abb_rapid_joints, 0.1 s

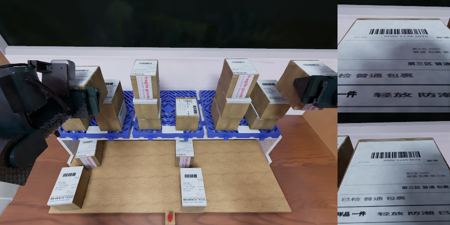R joints -25 85 106 -40 -26 -8, 408 -367 475, 95 3 -30, 2 -100 -1, 75. L joints 0 71 85 -30 1 -1, 391 248 451, 96 0 -28, 1 -100 1, 75. Camera 48 6 713, 71 2 -70, 2 -100 0
T_ROB_R: MoveAbsJ [-24.5,85.4,105.9,-40.2,-25.6,-8.1], vmax, fine, tool0;
T_ROB_R: g_MoveTo 75.2;
T_ROB_L: MoveAbsJ [0.4,71.2,84.6,-29.7,1.4,-1.5], vmax, fine, tool0;
T_ROB_L: g_MoveTo 75.2;

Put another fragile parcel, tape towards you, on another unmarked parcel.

T_ROB_R: MoveAbsJ [-19.9,98.3,123.3,-41.1,-20.1,-5.5], vmax, fine, tool0;
T_ROB_R: g_MoveTo 34.2;
T_ROB_L: MoveAbsJ [0.6,85.4,102.5,-30.8,1.6,-1.4], vmax, fine, tool0;
T_ROB_L: g_MoveTo 34.2;
